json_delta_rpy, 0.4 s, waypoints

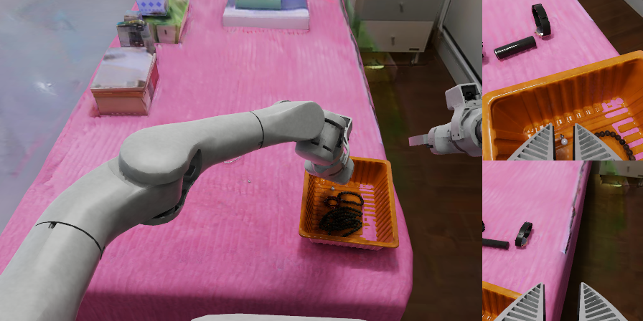R 712 -358 153, 70 12 -71, 18 -98 1, 36. L 682 -165 54, 51 -24 -83, -43 -90 0, 20. Camera -57 21 805, 72 5 -69, 5 -100 -2

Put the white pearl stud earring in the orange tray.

{"right": {"position": {"x": 0.1, "y": 0.0, "z": -0.1}, "rotation": {"roll": 0.0, "pitch": 0.1, "yaw": 0.0}, "grip": 0.31}, "left": {"position": {"x": -1.2, "y": 38.8, "z": 57.6}, "rotation": {"roll": 1.4, "pitch": 2.5, "yaw": -1.3}, "grip": 0.18}}
